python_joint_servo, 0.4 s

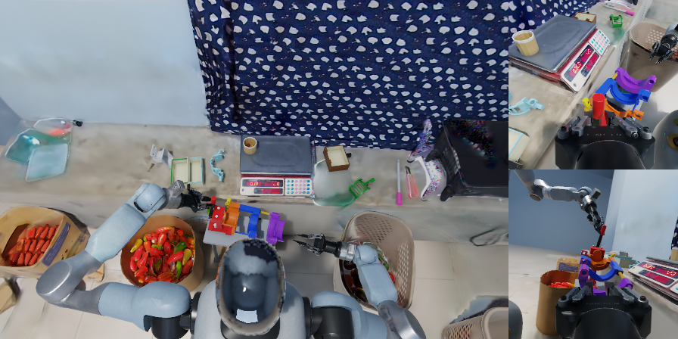R joints -62 41 8 75 47 40 -70, 356 -176 47, 24 97 -1, 96 -23 17, 22. L joints 15 -14 18 -111 -49 37 42, 450 185 174, 29 -62 -73, -90 -44 1, 23. Camera -88 -12 1334, 52 2 -85, 4 -100 0
right.servo_j([-1.083, 0.722, 0.146, 1.310, 0.817, 0.706, -1.226])
right.gripper.move(0.022)
left.servo_j([0.254, -0.245, 0.323, -1.931, -0.859, 0.639, 0.735])
left.gripper.move(0.023)

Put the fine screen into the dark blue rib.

right.servo_j([-1.129, 0.704, 0.227, 1.298, 1.056, 0.538, -1.304])
right.gripper.move(0.024)
left.servo_j([0.248, -0.244, 0.329, -1.931, -0.862, 0.639, 0.734])
left.gripper.move(0.022)
